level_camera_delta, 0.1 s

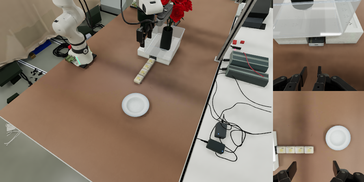R 36 453 622, 2 100 -1, -47 -1 -88, 79. L 304 799 1298, -31 76 -57, -88 -1 47, 27. Camera 872, -2 81 58, 100 2 0

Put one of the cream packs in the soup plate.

R492546508505482496499 L500500500500500500501
